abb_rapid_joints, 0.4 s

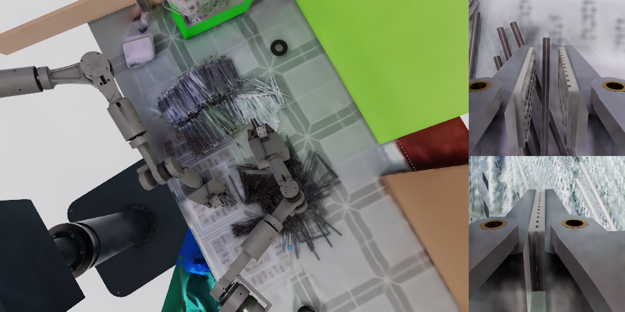R joints -36 97 92 -30 58 61 -78, 633 36 22, 16 69 -71, 97 -23 0, 0. L joints 9 98 -9 -72 -67 53 -6, 409 -124 23, 13 -42 -90, -99 -1 -14, 13. Camera 466 -110 1049, 5 9 -99, 84 -54 -1
T_ROB_R: MoveAbsJ [-36.1,97.0,92.1,-29.6,57.7,61.0,-77.9], vmax, fine, tool0;
T_ROB_R: g_MoveTo 0.0;
T_ROB_L: MoveAbsJ [8.6,98.1,-8.6,-72.2,-67.2,53.4,-6.4], vmax, fine, tool0;
T_ROB_L: g_MoveTo 13.0;

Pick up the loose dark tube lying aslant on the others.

T_ROB_R: MoveAbsJ [-36.2,97.0,91.9,-29.5,57.5,61.1,-77.8], vmax, fine, tool0;
T_ROB_L: MoveAbsJ [8.7,98.4,-8.4,-71.5,-67.6,53.1,-5.7], vmax, fine, tool0;
T_ROB_L: g_MoveTo 14.5;
